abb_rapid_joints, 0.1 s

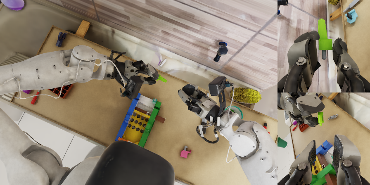R joints -112 40 114 -117 55 -31 9, 414 -60 240, 30 93 -23, 72 -38 -58, 24. L joints 141 28 -148 -116 47 -18 14, 423 47 221, 29 -90 -32, -69 3 -72, 19. Camera 189 1 1060, 19 8 -98, 40 -91 0
T_ROB_R: MoveAbsJ [-111.5,40.4,114.4,-116.6,55.1,-30.9,9.1], vmax, fine, tool0;
T_ROB_R: g_MoveTo 24.3;
T_ROB_L: MoveAbsJ [141.2,28.2,-148.1,-115.7,47.3,-18.2,14.1], vmax, fine, tool0;
T_ROB_L: g_MoveTo 18.9;

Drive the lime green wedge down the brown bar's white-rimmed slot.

T_ROB_R: g_MoveTo 23.4;
T_ROB_L: MoveAbsJ [142.4,30.1,-148.6,-115.6,48.1,-15.2,14.5], vmax, fine, tool0;
T_ROB_L: g_MoveTo 0.0;
